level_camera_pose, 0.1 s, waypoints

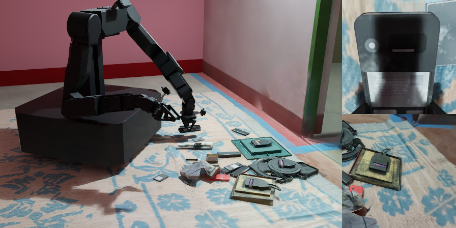R 20 576 1524, 88 35 -31, -22 -28 -93, 99. L 97 824 2017, -1 100 4, 29 4 -96, 46. Camera 883, 0 34 94, 100 0 0
R505644631588535469478472407099 L524706754499600504529504404046

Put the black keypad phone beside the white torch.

R505643632 L526703744500600501530501405035
